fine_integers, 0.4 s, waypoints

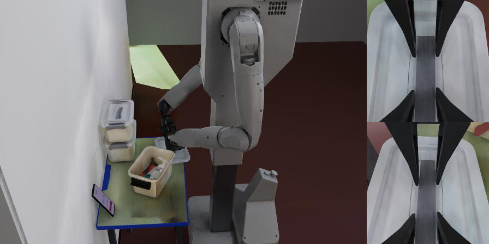R 293 -166 18, -15 78 -61, 98 20 1, 24. L 282 -106 18, 13 -62 -77, -98 -20 -1, 24. Base. Camera 326 1586 1351, -5 -82 -56, -100 6 0
29251,-16595,1811,-14725,-18204,-7362,2398,28166,-10599,1817,20236,-16626,7294,2384,0,0,0

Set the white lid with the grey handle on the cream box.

29002,-17296,3864,-14890,-18314,-7116,1607,27837,-11356,3838,20501,-16528,6926,1625,-1,1,3
